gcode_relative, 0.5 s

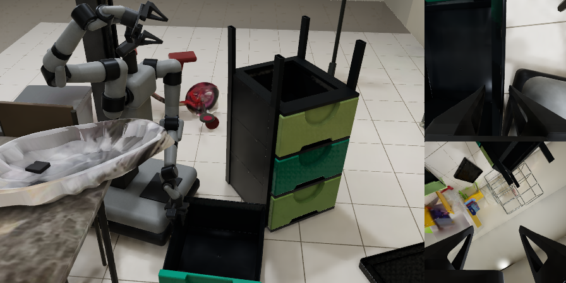R 266 -226 1106, 82 42 -40, -17 84 52, 89. L 266 -200 188, 14 -27 -95, -97 -20 -9, 45. Camera 901 -1440 1589, -29 77 -56, 94 35 0

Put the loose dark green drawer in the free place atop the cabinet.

T2 G91 G1 X3.4 Y-5.1 Z-27.4 A-0.2 B-0.1 C0.0 S45.2
